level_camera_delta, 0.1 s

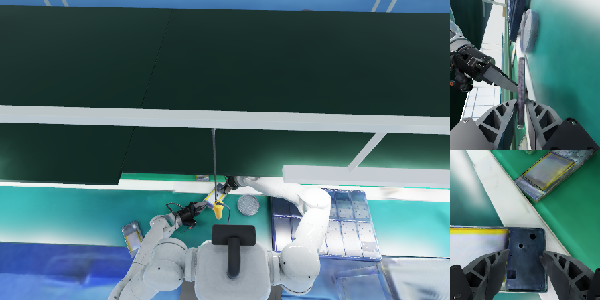R -6 1201 570, -57 81 13, 53 25 81, 44. L -98 1184 475, 79 24 56, -14 97 -22, 8. Camera 1244, 0 82 57, 100 0 0

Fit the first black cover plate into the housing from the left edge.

R499500499500500500458 L500500500500500500492
